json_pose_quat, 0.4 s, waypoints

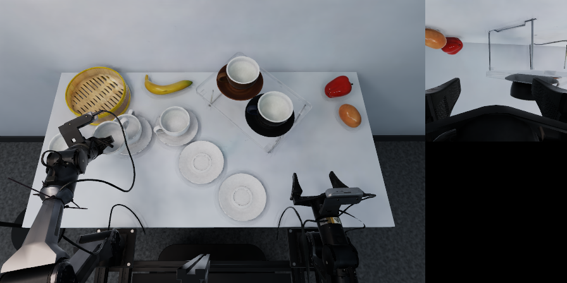R 180 -291 144, 95 2 -31, -4 100 -4, 99. L 280 356 143, 52 17 -84, -43 90 -9, 8. Camera -6 -1 881, 37 0 -93, 0 -100 0
{"right": {"position": [0.180, -0.291, 0.144], "rotation": [0.587, -0.025, 0.810, -0.004], "gripper": 0.099}, "left": {"position": [0.280, 0.356, 0.143], "rotation": [0.282, -0.226, 0.932, 0.021], "gripper": 0.008}}

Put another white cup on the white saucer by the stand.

{"right": {"position": [0.180, -0.292, 0.144], "rotation": [0.587, -0.026, 0.809, -0.005], "gripper": 0.100}, "left": {"position": [0.282, 0.235, 0.130], "rotation": [0.250, 0.028, 0.967, -0.026], "gripper": 0.000}}
